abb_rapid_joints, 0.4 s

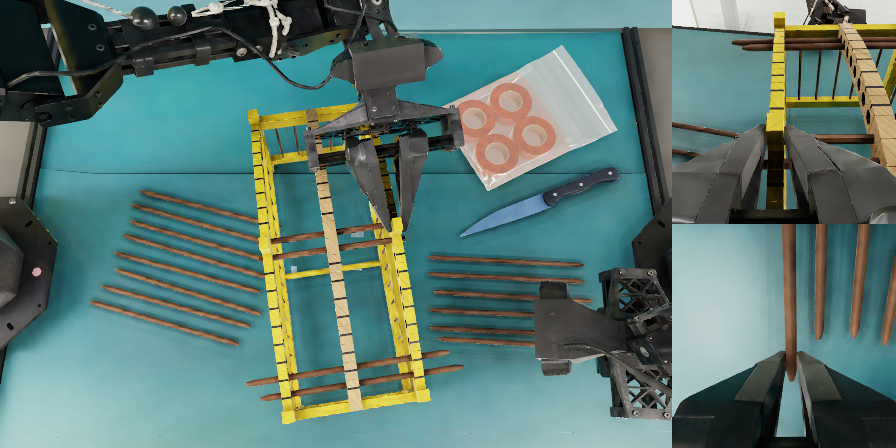R joints 29 -15 61 1 46 29, -88 -301 48, 0 -1 -100, 100 -6 0, 5. L joints 25 41 -23 -68 99 113, 24 -50 191, -94 -15 -30, -15 99 -1, 9. Camera -135 6 694, 29 1 -96, 0 -100 -1
T_ROB_R: MoveAbsJ [28.5,-15.4,60.5,1.5,45.8,29.3], vmax, fine, tool0;
T_ROB_R: g_MoveTo 4.6;
T_ROB_L: MoveAbsJ [24.6,41.3,-23.3,-68.2,98.8,113.4], vmax, fine, tool0;
T_ROB_L: g_MoveTo 8.8;

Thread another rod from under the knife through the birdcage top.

T_ROB_R: MoveAbsJ [18.4,-30.2,48.6,0.6,71.7,8.8], vmax, fine, tool0;
T_ROB_R: g_MoveTo 0.0;
T_ROB_L: MoveAbsJ [24.4,41.9,-23.1,-66.7,98.0,114.0], vmax, fine, tool0;
T_ROB_L: g_MoveTo 0.0;
